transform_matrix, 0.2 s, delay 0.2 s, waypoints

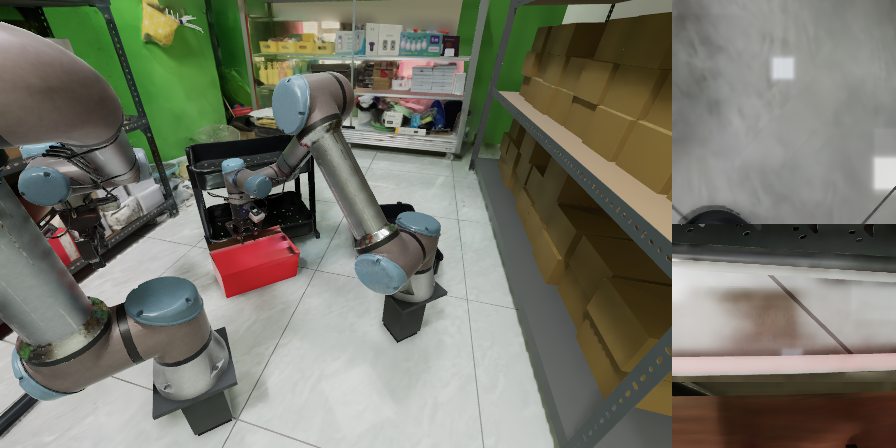R 521 72 159, -1 -1 -100, 3 -100 1, 42. L 360 476 321, 0 -1 -100, -100 0 0, 87. Camera -499 191 835, 76 -38 -53, -44 -90 0
right matrix: 1.000 0.026 -0.015 0.521 0.026 -1.000 -0.007 0.072 -0.015 0.006 -1.000 0.159; gripper: 0.042
left matrix: -0.001 -1.000 -0.001 0.360 -1.000 0.001 -0.006 0.476 0.006 0.001 -1.000 0.321; gripper: 0.087

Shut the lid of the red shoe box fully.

right matrix: 0.999 0.026 -0.042 0.524 0.026 -1.000 -0.002 0.072 -0.042 0.001 -0.999 0.150
left matrix: 0.002 -1.000 0.001 0.360 -1.000 -0.002 -0.004 0.476 0.004 -0.001 -1.000 0.321; gripper: 0.088
